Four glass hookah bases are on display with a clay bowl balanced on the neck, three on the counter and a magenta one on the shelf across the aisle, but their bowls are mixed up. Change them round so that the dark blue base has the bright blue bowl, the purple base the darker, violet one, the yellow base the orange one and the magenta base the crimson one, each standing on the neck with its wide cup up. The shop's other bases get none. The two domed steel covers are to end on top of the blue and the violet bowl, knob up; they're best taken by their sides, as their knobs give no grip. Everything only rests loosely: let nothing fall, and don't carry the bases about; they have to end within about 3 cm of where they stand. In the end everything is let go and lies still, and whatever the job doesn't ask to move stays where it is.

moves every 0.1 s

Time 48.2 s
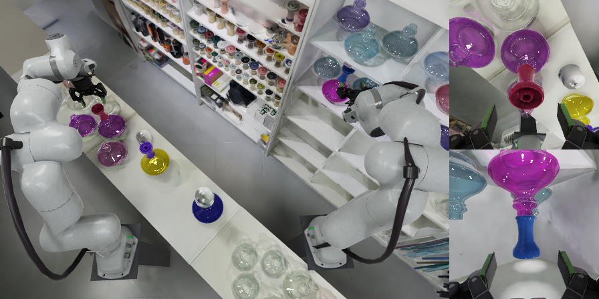C565 R646754455500538593400500500087e621659315 L346769434505597478598500521087e369675335

L501519497
L501526496
L501527497
L501526497
L501519498501500500487
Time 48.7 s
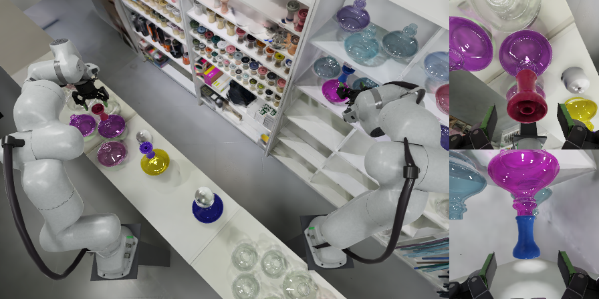C565 R646754455500538593400500500087e621659315 L346776433505597476598500521087e369676337

L501514498501500500487
L501509498502500500487
L501506499
L501504499
L501504498
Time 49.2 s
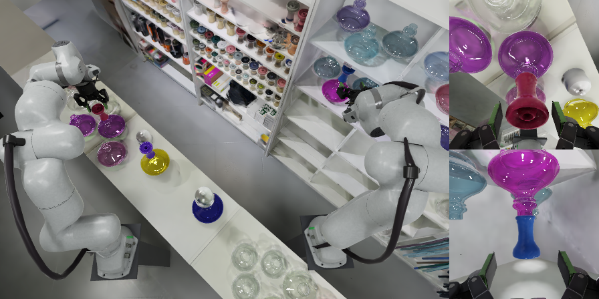C565 R646754455500538593400500500087e621659315 L346778433505597476598500521074e369677338

L501504498
L501504498
L501502497501500500460
L501500496501500500460
L501497497501500500460
